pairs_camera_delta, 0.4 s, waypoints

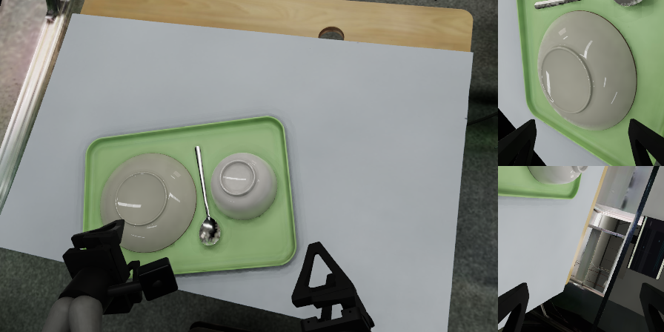R 96 127 530, -8 -74 67, -39 -59 -71, 85. L -187 120 640, 15 -40 91, 21 91 36, 71. Camera 717, -15 -27 -95

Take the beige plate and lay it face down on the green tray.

R: position x=+0 y=+0 z=+0 rotation rx=+0.0 ry=+0.1 rz=+0.0 grip=+1 | L: position x=+2 y=-36 z=-60 rotation rx=-7.6 ry=+15.0 rz=+0.0 grip=+11
